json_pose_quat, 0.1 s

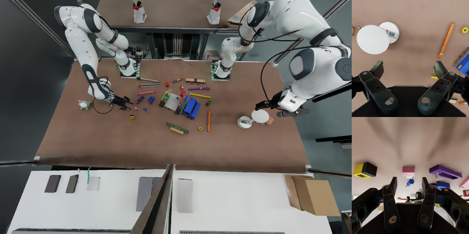R 441 -418 49, 10 70 -71, -99 13 -1, 50. L 607 546 436, -4 3 -100, 12 -99 -4, 84. Camera 877 25 1053, -31 0 -95, -2 100 0
{"right": {"position": [0.441, -0.418, 0.049], "rotation": [0.289, -0.610, 0.694, 0.250], "gripper": 0.050}, "left": {"position": [0.607, 0.546, 0.436], "rotation": [0.018, -0.998, -0.060, 0.017], "gripper": 0.084}}

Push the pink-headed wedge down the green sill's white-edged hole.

{"right": {"position": [0.446, -0.419, 0.042], "rotation": [0.289, -0.611, 0.693, 0.249]}, "left": {"gripper": 0.085}}
